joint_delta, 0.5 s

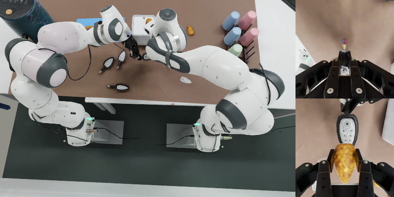R joints -11 -9 51 -131 14 130 -61, 383 -50 144, 1 12 -99, 100 6 2, 40. L joints -6 9 -30 -128 -38 127 -100, 386 40 72, -33 -46 -82, 93 -3 -36, 15. Camera -142 -28 1145, 24 1 -97, 4 -100 0

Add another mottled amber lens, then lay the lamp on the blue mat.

R509654549574319502660460 L500500500500500500500485
